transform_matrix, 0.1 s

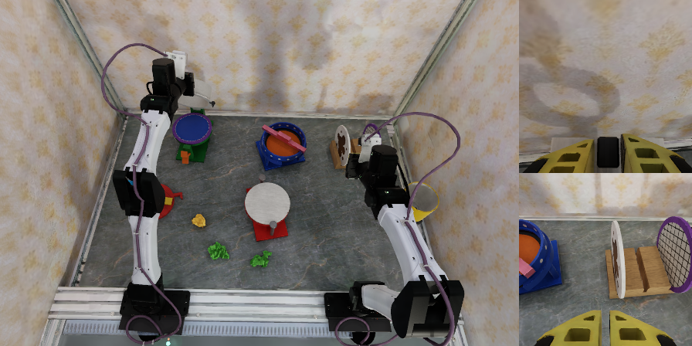R 398 -293 229, 85 3 -53, 3 -100 0, 0. L 672 253 281, 91 -9 -40, -10 -99 0, 14. Camera -108 11 995, 50 -1 -87, 1 -100 2
right matrix: 0.530 0.031 0.847 0.398 0.016 -1.000 0.027 -0.293 0.848 -0.001 -0.531 0.229; gripper: 0.000
left matrix: 0.399 -0.101 0.912 0.672 -0.040 -0.995 -0.093 0.253 0.916 0.000 -0.401 0.281; gripper: 0.014

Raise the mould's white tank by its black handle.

left matrix: 0.500 -0.103 0.860 0.637 -0.052 -0.995 -0.089 0.258 0.865 0.000 -0.502 0.282; gripper: 0.000
